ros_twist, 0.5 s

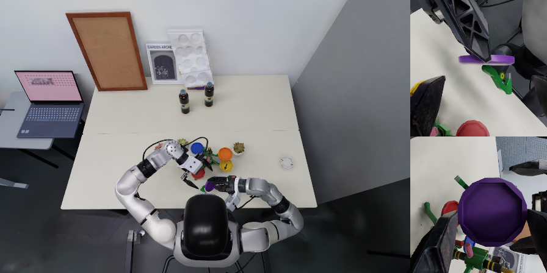R 186 -15 220, 13 90 -42, 21 39 90, 61. L 204 22 236, -47 -68 -55, -79 61 -9, 81. Camera -9 14 1030, 44 1 -90, 3 -100 1

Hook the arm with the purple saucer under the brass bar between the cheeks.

right_twist: {linear: {x: 0.000, y: 0.000, z: 0.000}, angular: {x: 0.00, y: 0.00, z: 0.00}}
right_gripper: {position: 0.021}
left_twist: {linear: {x: -0.021, y: -0.035, z: -0.020}, angular: {x: 0.00, y: -0.02, z: -0.02}}
left_gripper: {position: 0.082}
